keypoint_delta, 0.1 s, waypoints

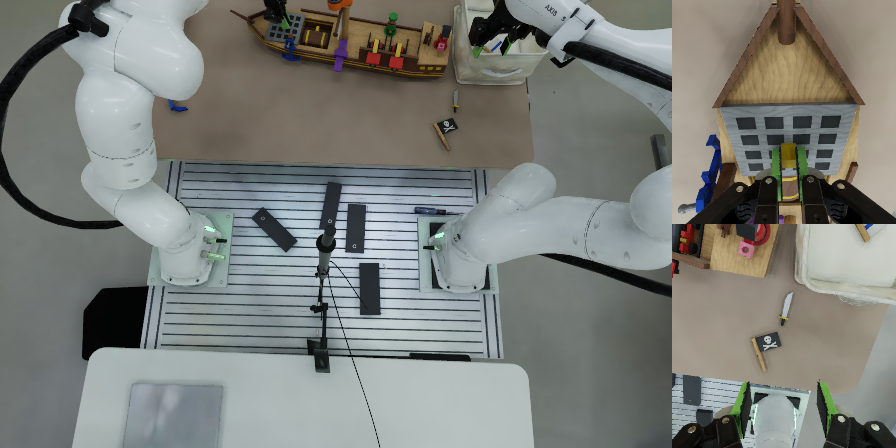R 371 750 617, 0 100 0, 99 0 15, 62. L -143 928 858, 26 97 -5, 20 0 98, 15. Camera 1003, 1 97 25, 100 -1 0

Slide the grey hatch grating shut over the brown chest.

R500500500496499499505500500 L514500498493500485499500514
